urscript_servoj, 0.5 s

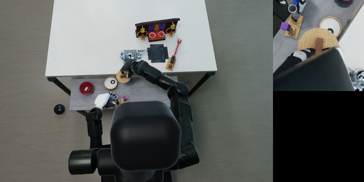R joints -68 -18 54 19 -27 6 52, 487 38 94, -18 38 -91, 85 53 6, 13, tips -33 68 205, -24 99 199, -28 70 135, -50 80 129, -71 91 124. L joints -3 1 1 -26 62 9 -55, 362 100 23, 33 -69 -65, 93 35 10, 25, tips 12 60 214, 7 107 209, 19 64 148, 41 72 143, 64 83 142. Camera 33 -11 1188, 30 -2 -95, -6 -100 0
servoj([-1.1940, -0.3103, 0.9511, 0.3381, -0.4675, 0.0985, 0.9092]) # right
rq_move(221) # right
set_thumb([-0.033, 0.068, 0.205]) # right
set_index([-0.024, 0.099, 0.199]) # right
set_middle([-0.028, 0.070, 0.135]) # right
set_ring([-0.050, 0.080, 0.129]) # right
set_little([-0.071, 0.091, 0.124]) # right
servoj([-0.0499, 0.0229, 0.0101, -0.4531, 1.0831, 0.1627, -0.9587]) # left
rq_move(187) # left
set_thumb([0.012, 0.060, 0.214]) # left
set_index([0.007, 0.107, 0.209]) # left
set_middle([0.019, 0.064, 0.148]) # left
set_ring([0.041, 0.072, 0.143]) # left
set_little([0.064, 0.083, 0.142]) # left

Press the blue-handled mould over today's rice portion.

rq_move(255) # right
servoj([-0.2901, 0.0567, 0.1099, -0.1864, 1.0542, 0.1232, -0.9398]) # left
rq_move(255) # left
